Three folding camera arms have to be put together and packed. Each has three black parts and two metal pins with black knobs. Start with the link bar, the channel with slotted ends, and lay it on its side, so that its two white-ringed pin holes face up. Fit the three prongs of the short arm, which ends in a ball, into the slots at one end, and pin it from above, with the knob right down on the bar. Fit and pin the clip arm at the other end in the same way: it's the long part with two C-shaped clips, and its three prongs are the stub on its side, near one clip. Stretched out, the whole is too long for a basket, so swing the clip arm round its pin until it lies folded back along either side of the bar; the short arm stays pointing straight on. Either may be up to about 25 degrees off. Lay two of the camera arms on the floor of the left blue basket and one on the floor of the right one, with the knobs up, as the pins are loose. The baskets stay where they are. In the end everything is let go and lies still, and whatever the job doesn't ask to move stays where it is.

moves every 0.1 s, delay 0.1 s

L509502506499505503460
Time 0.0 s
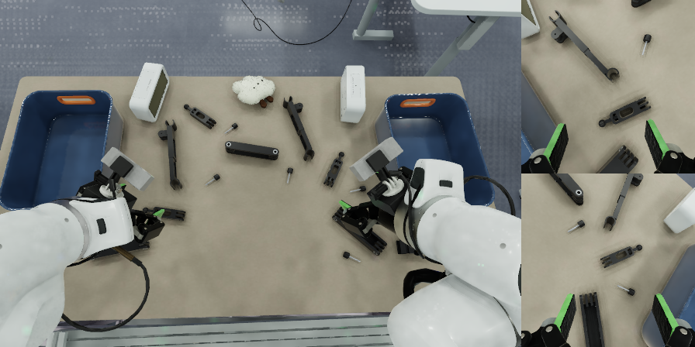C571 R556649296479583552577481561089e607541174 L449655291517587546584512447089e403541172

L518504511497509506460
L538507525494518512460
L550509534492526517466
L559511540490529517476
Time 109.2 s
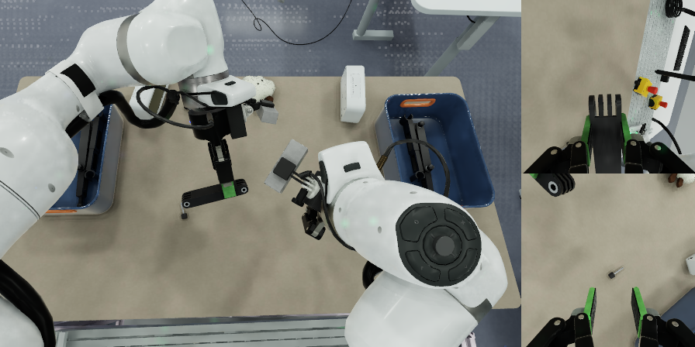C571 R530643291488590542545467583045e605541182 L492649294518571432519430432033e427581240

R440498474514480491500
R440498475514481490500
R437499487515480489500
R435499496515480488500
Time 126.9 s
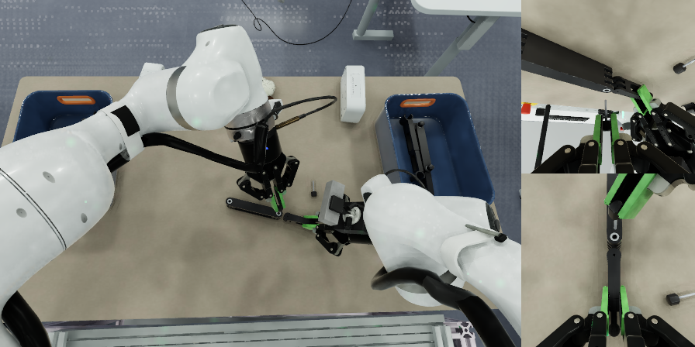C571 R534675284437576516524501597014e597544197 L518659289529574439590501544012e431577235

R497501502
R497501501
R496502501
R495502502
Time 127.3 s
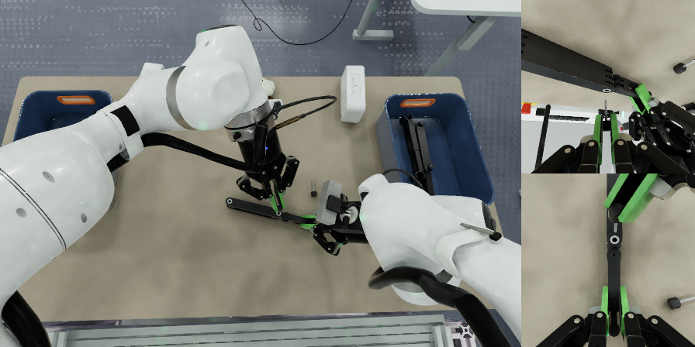C571 R533675284437576516524501597014e596544198 L518659289529574439590501544012e431577235

R494501503
R493500503
R492501503
R492501503
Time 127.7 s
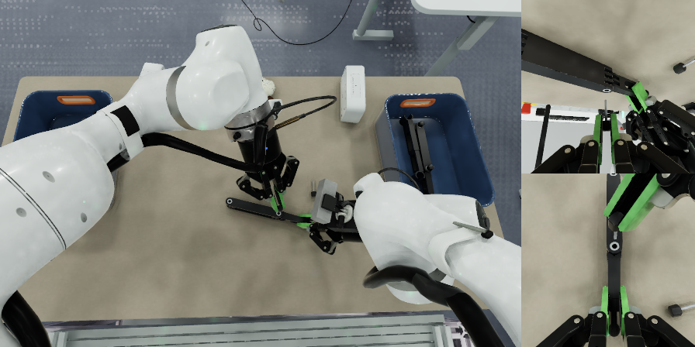C571 R531675284437576516524501597014e596544199 L518659289529574439590501544012e431577235

R491501503
R495500502
R498501501
hold
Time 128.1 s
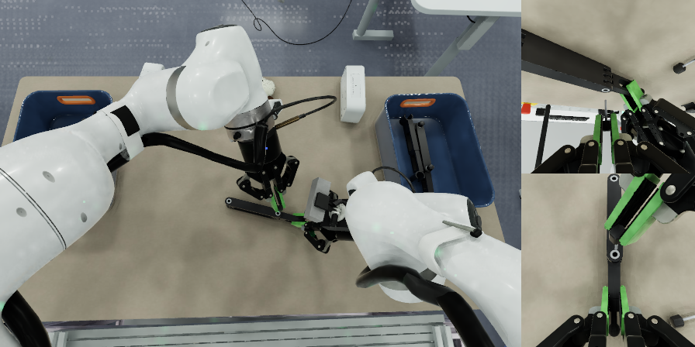C571 R528675285437576516524501597014e595545199 L518659289529574439590501544012e431577236

hold
L500504499
L501508499
L501510499
L501509500
L500506500
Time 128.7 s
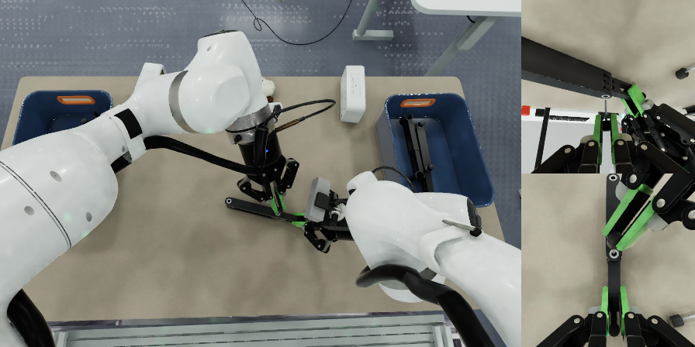C571 R528675285437576516525501597014e595545200 L518661288529573439590501544012e431578236

L499505500
L499506500
L499506500
L500507501
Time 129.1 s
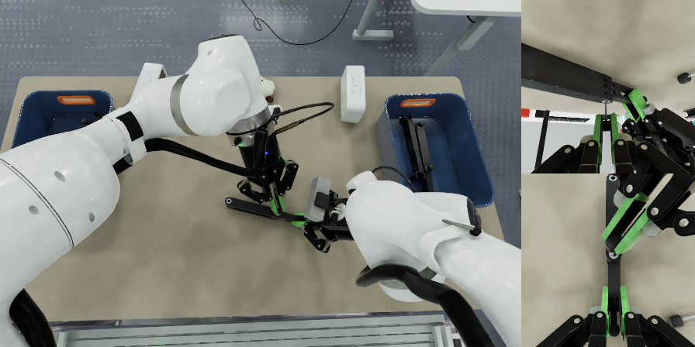C571 R528675285437576516525501597014e595545200 L518663288529573439590501544012e431578236

L500507501
L500506501
L500506501
L500506501
L500506501
L500506501
L500506501
L500506501
L500506501
L500506501
L500506501
L500506501
L500506501
L500506501
L500499500
L500493500
L500486501
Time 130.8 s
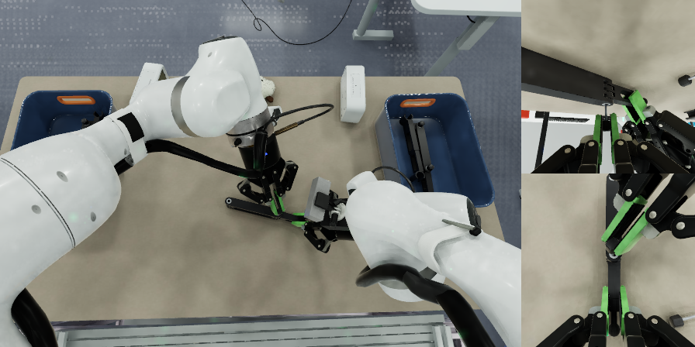C571 R528675285437576516525501597014e595545200 L518664288529573439590501544012e431578236

L500482501
L500490501
hold
L500502499
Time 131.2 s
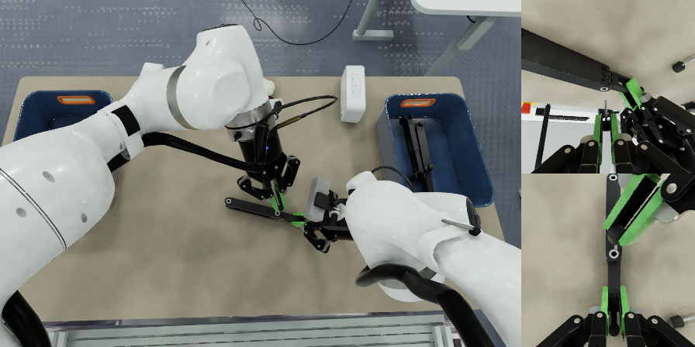C571 R528675285437576515524501597014e595545200 L518659289529574439590501544012e431577235

hold
hold
hold
hold
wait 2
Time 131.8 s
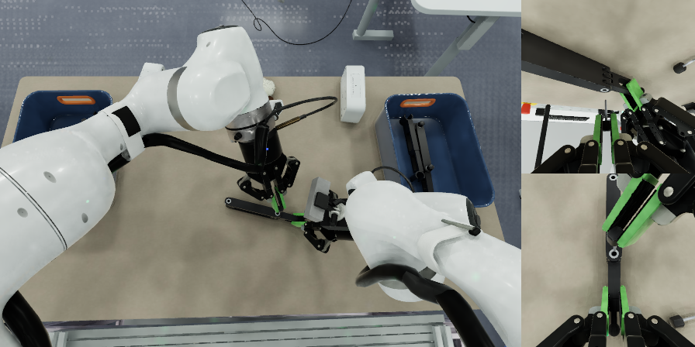C571 R528676285437576515524501597014e595545200 L518659289529574439590501544012e431577235

hold
L499504500
L499507500
L499509500
L500508500
L500506501
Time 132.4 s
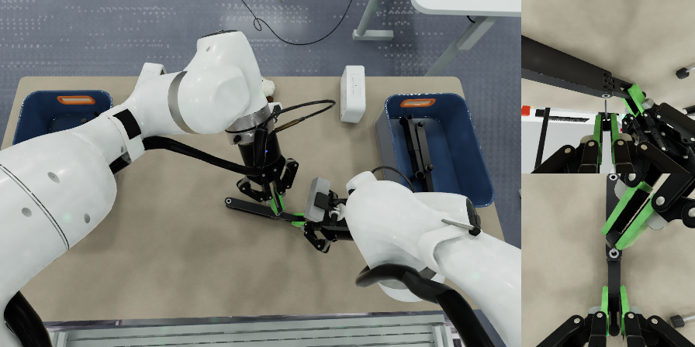C571 R528676285437576515524501597014e595545200 L518661288529574439590501544012e431578236

L500505501
L500505501
L500506501
L500507500
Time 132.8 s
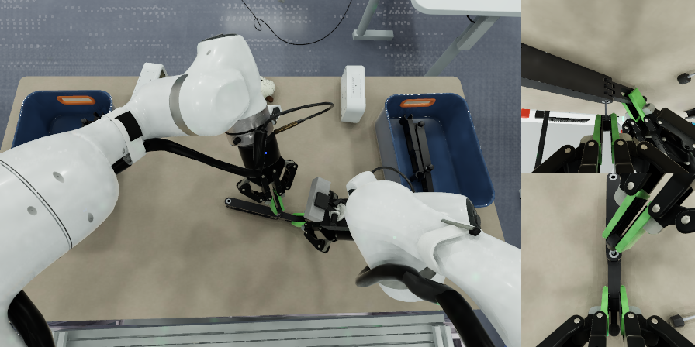C571 R528676285437576515524501597014e595545200 L517663288529574439590501544012e431578236

L500507500
L500505500
L501502501
hold
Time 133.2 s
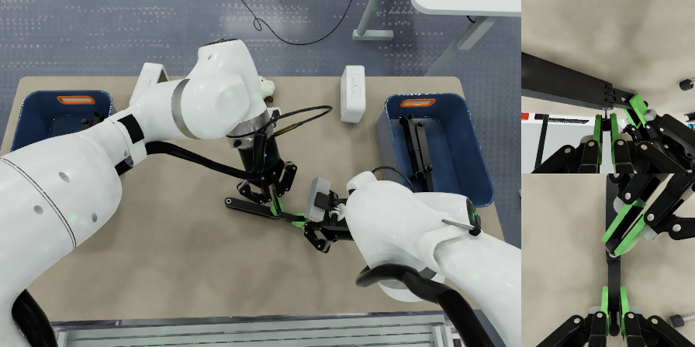C571 R528676285437576515525501597014e595545200 L517665288529574439590501544012e431579236

hold
hold
hold
hold
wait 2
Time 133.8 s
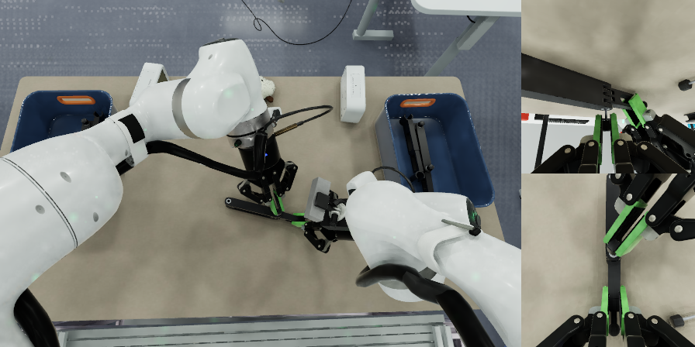C571 R528676285437576515525501597014e595545200 L518665289529574439590501544012e432579236

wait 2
L500502500
L500505500
L500506500
L501506500
L500503500
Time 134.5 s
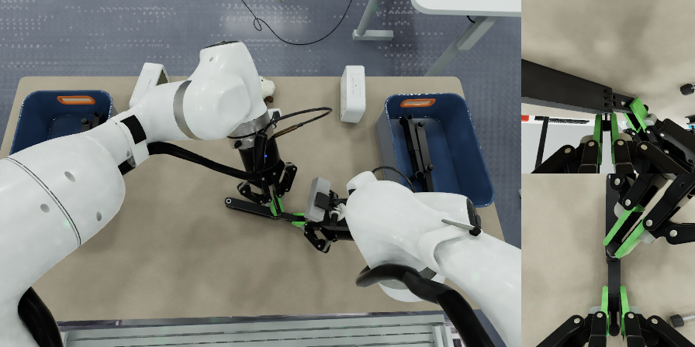C571 R528676285437576516525501597014e595545200 L518667288529574439590501544012e432580237

hold
L500501501500500500516
L500500501500500500516
L500498502500500500516
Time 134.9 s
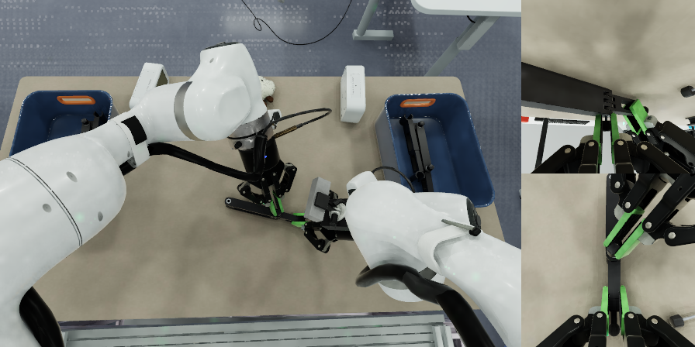C571 R528676285437576515525501597014e595545200 L518668289529574439590501544016e432580237

L499496502500500500508
R500500500500500500514 L499497502
R500501500500500500513
R500499500500500500513
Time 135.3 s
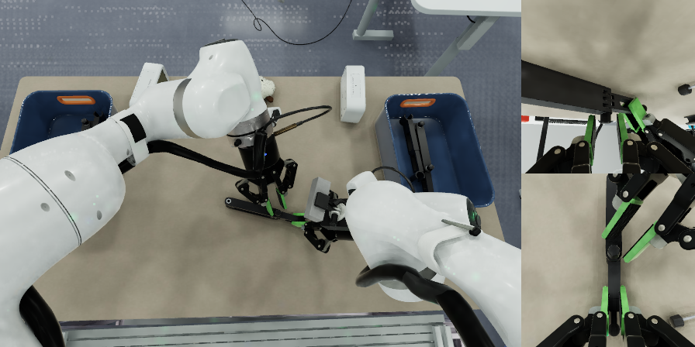C571 R528676285437576515525501597018e595545200 L517667289529574439590501544028e432580237

R500497500500500500506
R502483500
R505470499500501500500
R519452497490513504500
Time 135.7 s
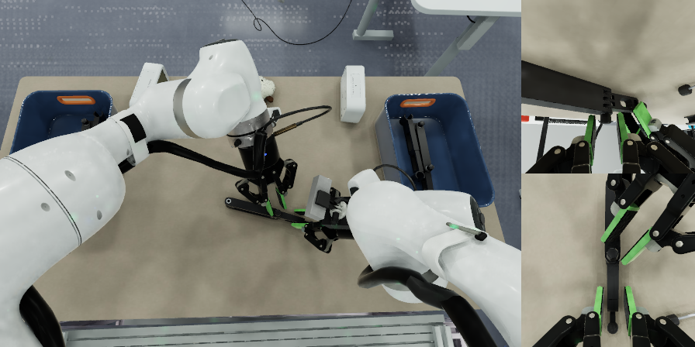C571 R529671286437576516525501597027e596544196 L517667289529574439590501544028e432580237

R531446495480523507500
R539446498474528509500
R537450500472530511500
R537455502470530510523
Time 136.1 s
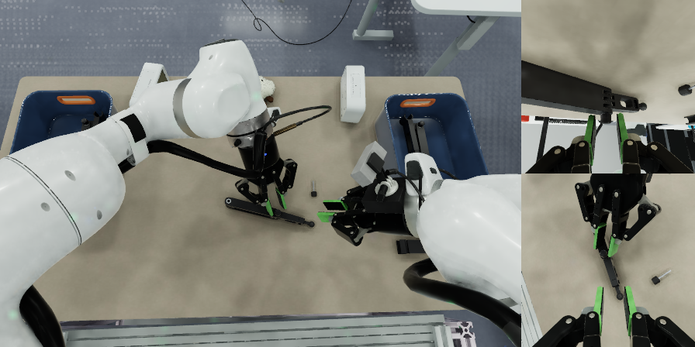C571 R540649285434573517555532577027e605541178 L517667289529574439590501544028e432580237

R540455502469529510523
R542457502468529508520
R544460501468529507511
R547473498468529505500
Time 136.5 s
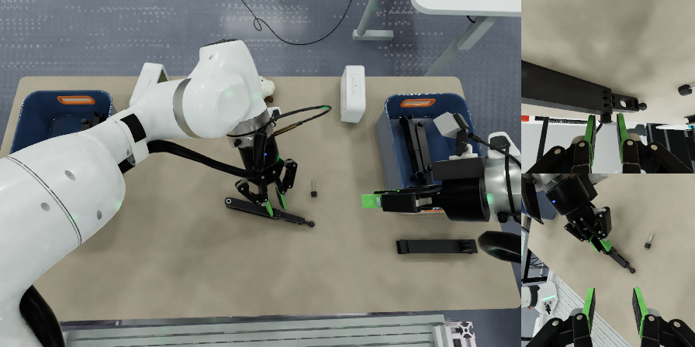C571 R557631287431571513572565523049e608541169 L517667289529574439590501544028e432580237

R548484497468529504500
R549510493469530502500
R549524492470530501500
R549539486472531500500
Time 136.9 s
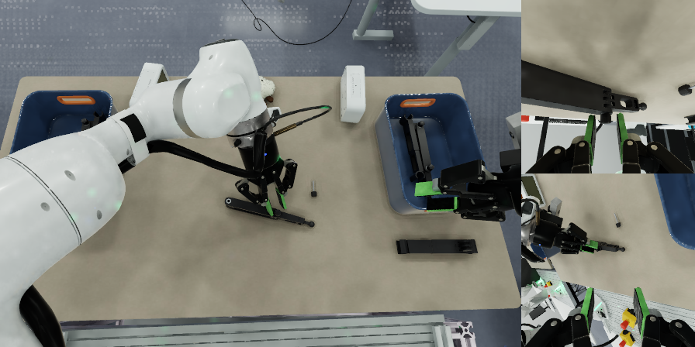C571 R578628285433574510565564458050e608542168 L517667289529574439590501544028e432580237

R548543484474531499500
R544546479478531497500
R541547476481531496500
R538546474484531496500 L497486506
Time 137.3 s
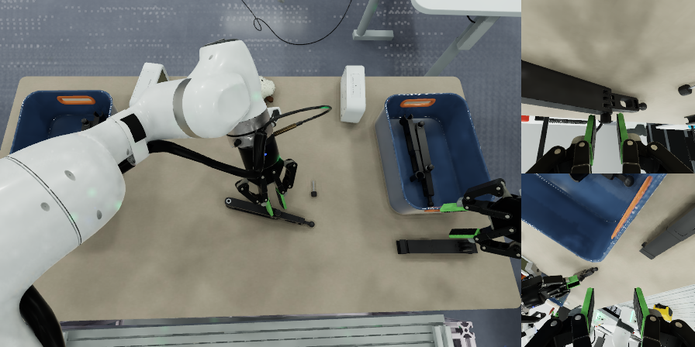C571 R598646278440579511534538414050e608541169 L517667289529574439590501544028e432580237

R536544474485530497500 L494473513
R525532483490521498500 L492469515
R516520492494513499500 L494478511
R506506500497506500500 L499493504
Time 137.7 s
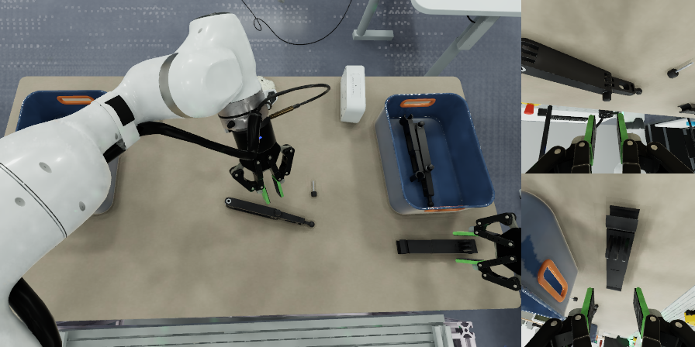C571 R611662269449584516501519402050e606542168 L515657294529574439590501544028e431580238

R502502501 L501498501
hold
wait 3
R496514504501499500500
R492527507501498500500
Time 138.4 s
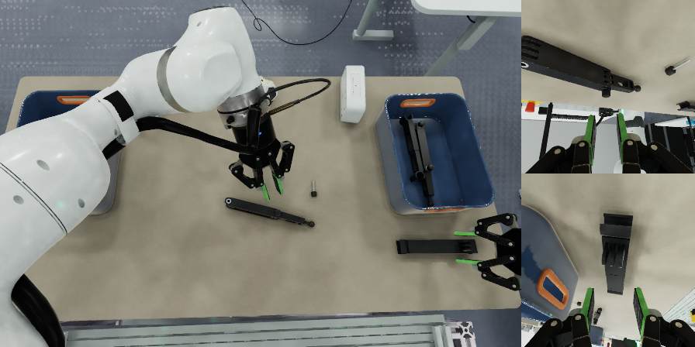C571 R611663270449584516498518402050e607541170 L515656295529574439590501544028e431581238

R493533506
R498528504
R501512502501501501460
R500505500501500501460
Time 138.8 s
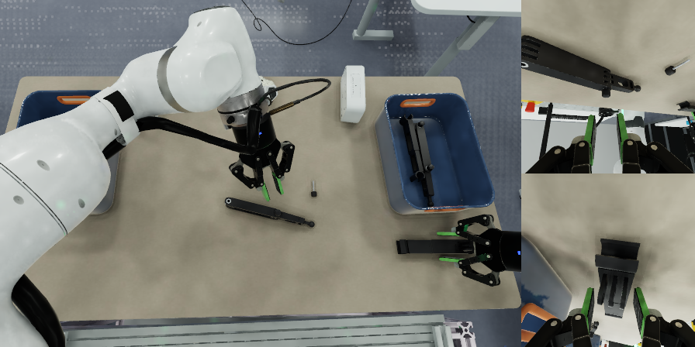C571 R609675271449584516499518402049e610541180 L515656295529574439590501544028e431581238

R500500501501500500460
R500499501501500500463
R498486501501499500469
R496472501501499500469
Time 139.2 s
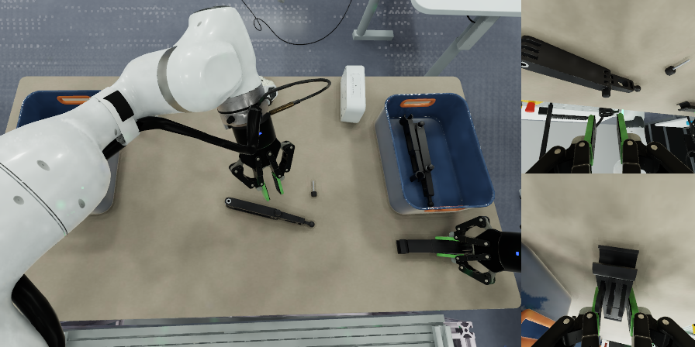C571 R609675271448584516500519402031e610541180 L515656295529574439590501544028e431581238

R481454504502496500469
R469448506504493500490
R459448511506491500490
R459451512507492500490
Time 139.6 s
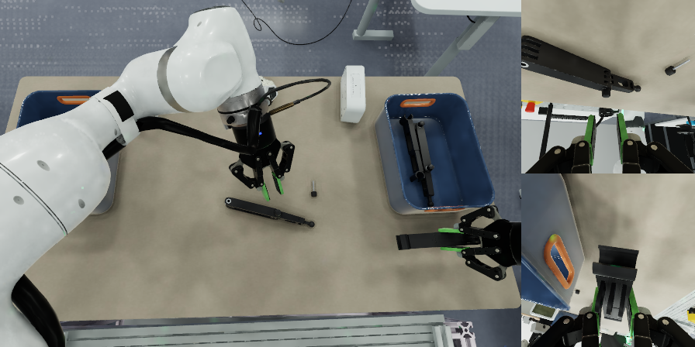C571 R600657274447583517507524403031e606542166 L515656295529574439590501544028e431581238

R459453511508491502490
R458451510509490504490
R453458513511486508490 L494495494511504496506
R447466515514482511490 L489490487522509492506
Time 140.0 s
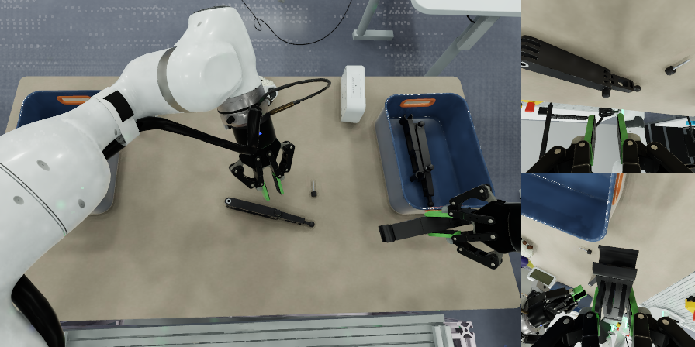C571 R582636278441578518521537409031e605544157 L515656295529575440590499543028e430578236

R444484520517478514490 L484486479530510489505
R469496513510487509490 L488493483520506492500
R469501514511487510490 L490500486521506489500
R456499517517480511490 L495497491528510483500
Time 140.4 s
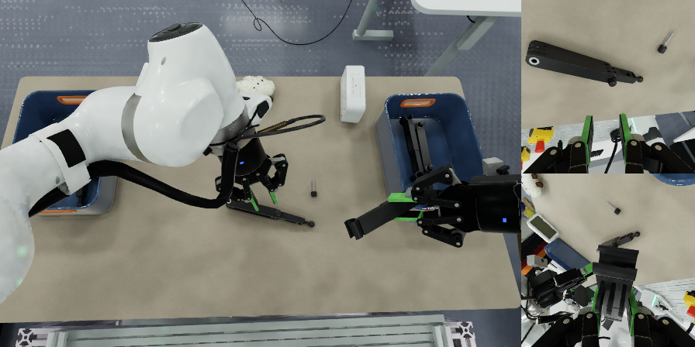C571 R563631283425565515535557425031e609542167 L510651289534587465593475527034e423556215

R439505525518476514490 L495488485535509478500
R446525530515479508490 L499488487532507476500
R452529528513481506490 L507494498526506477500
R473517515507490502490 L507498503516505485500
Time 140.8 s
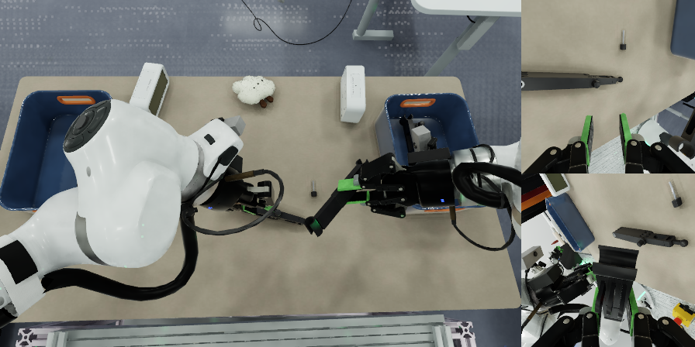C571 R541636291414550502544577454031e607542189 L510646286557582500582443496034e416545194

R475519515504492501490 L509494501515504486500
R489510507504496500490 L509492502513504488500
R475524513504492501490 L510494501516503486500
R485516510504495501490 L509495501514503489500
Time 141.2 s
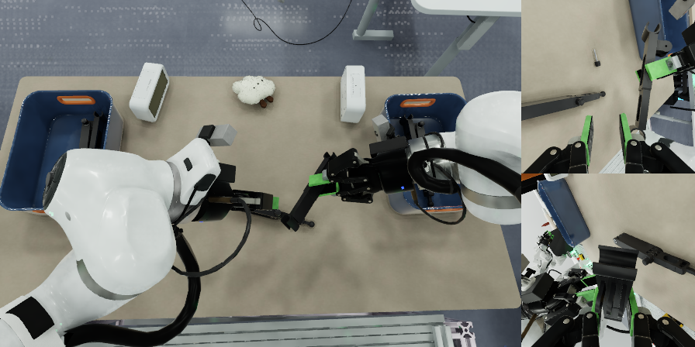C571 R531644296413549495548581465031e602545203 L512644287572568513569432477034e416544191

R487512509502496501490 L513499503511501491500
R492506505503497501490 L516507501508502496500
R493504503 L513506502505501498500
R497504502 L506502502
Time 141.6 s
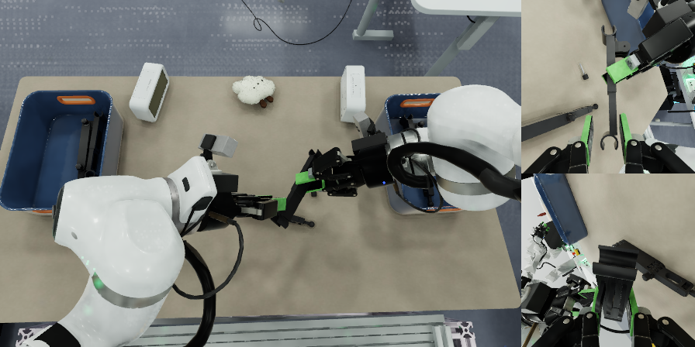C571 R526649298413548491549583471031e600547210 L516645288578559521562430466034e417544192

L501498500
R501497500 L502498499
L503499499
L502499500
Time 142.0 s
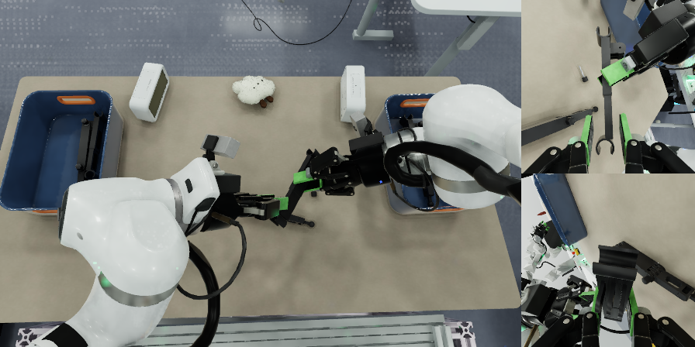C571 R526650299413548491549583472031e599548211 L517645288578558521562430465034e418545193

hold
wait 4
L507505502500500501500
L514510503501501502500
L517512505
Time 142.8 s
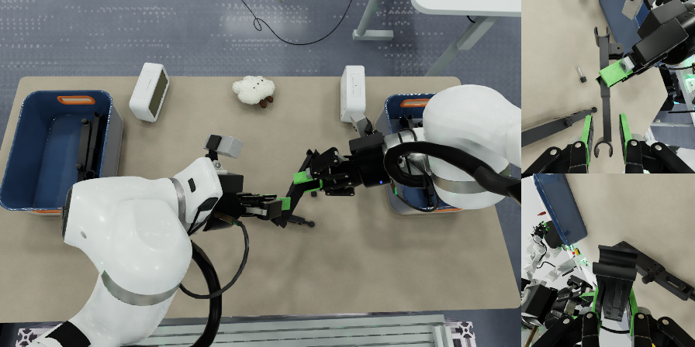C571 R526650299413548491548583472031e599548211 L519646288578559521562430464034e418545194

L515510505
L507505503500500500466
L503502501500499500466
L500500500501499500468
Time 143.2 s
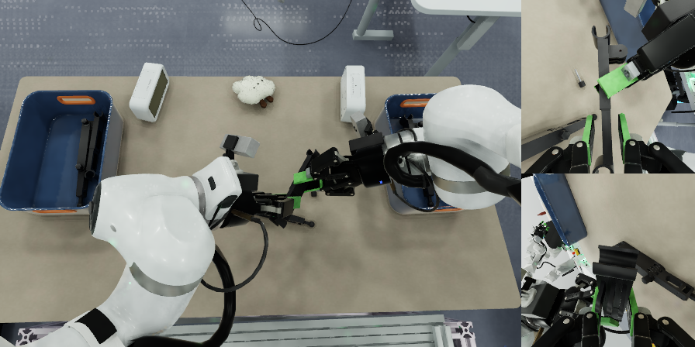C571 R526650299413548491548583472031e599548211 L524649290578559520562431464026e421547200

L500499500501500500478
L500500500500500500488
L500500500500500500488
R500500500500500500517 L500500500500500500488
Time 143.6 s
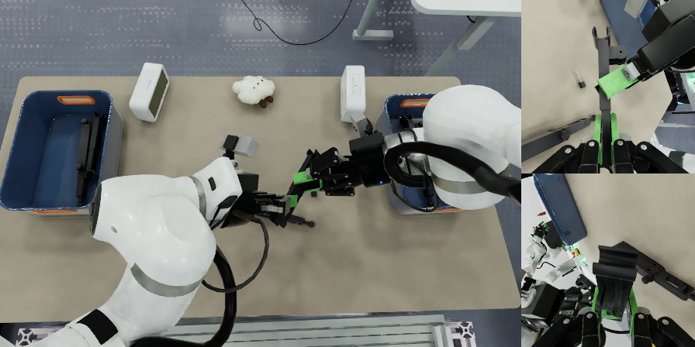C571 R526650299413548491549583472031e599548211 L524649290578559521563431464011e421547200

R501499500500500500517
R513494501502501498517
R526489502503501496510
R526497499506502483500
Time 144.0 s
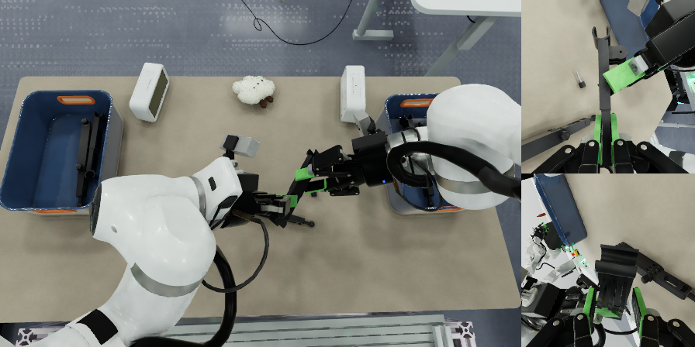C571 R529648300413550493550582473047e600547209 L524649290578559521563431464011e421547200

R515508497507503471500
R501513496508504464500
R500512496507505466500
R508514499508506467489 L493494500498499504490
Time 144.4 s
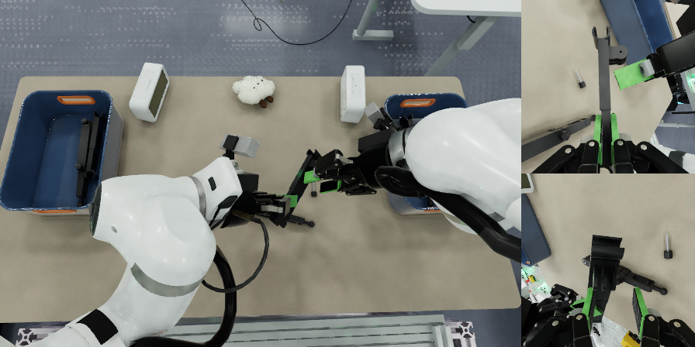C571 R534650299439579504577560478048e600543197 L524649290578559521563431464011e421547199

R507514499509506467489 L485488500495497508490
R504510499510505470491 L479482501492497513490
R505507501508503480500 L479485501491497514490
R506506502508503482500 L476486504489497516490
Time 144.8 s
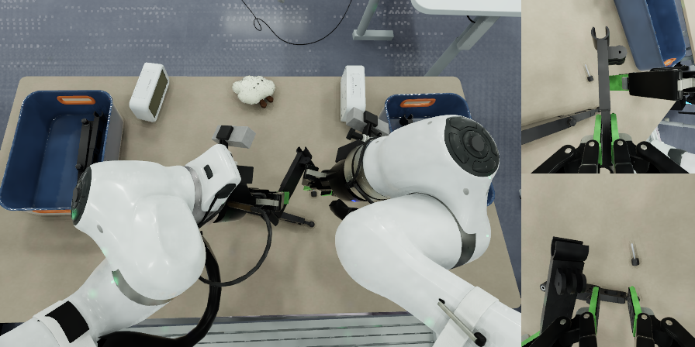C571 R536655298477596519594527478036e599542193 L518644290569570518572436472011e418545194

R505504502507503486500 L479489504491497513490
R502506501510503483500 L477490503492495518490
R502506502509501487500 L484497501495495514490
R504508503512502483500 L478494503494493521490
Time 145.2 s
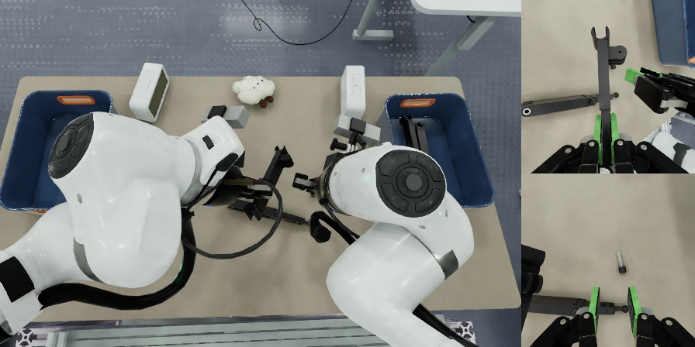C571 R537656298499595531597509477036e597543193 L509640291552585512585450484011e416544191

R502505502510502487500 L485496502496495513490
R502507503514501485500 L480496501501492520490
R502506503511499489500 L491501498503494511490
R502510503518499485500 L484500496504491519490
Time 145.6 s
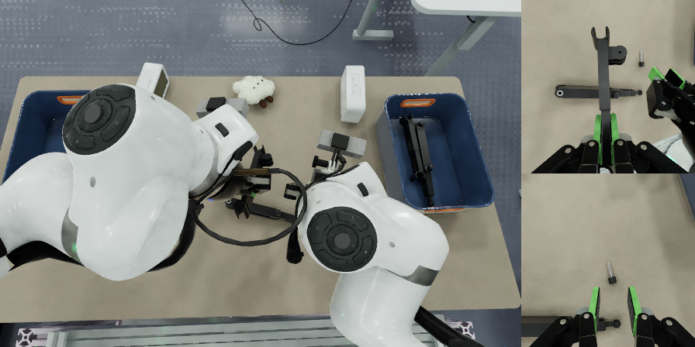C571 R538659298517587546597493476036e595543194 L502639291530595512595471494011e416544190

R504517503519490493500 L477499493509488520490
R502521503520485500500 L470500489515485526490
R506520500510487505500 L486498488511492514490
R506512502506489506500 L478513487513492511490
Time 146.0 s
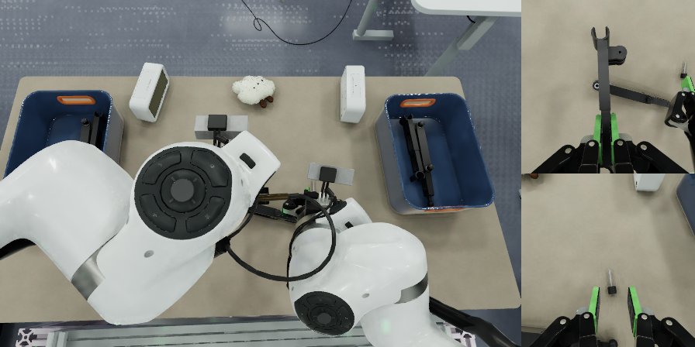C571 R540666299515572567599491487036e594544196 L494639287499596527600499507011e415543184

R498511500505487508500 L468525486519489512490
R503512499503491506500 L471545474523493507490
R504506502501497502500 L483552475519499497490
R495498502 L487561489511502494490
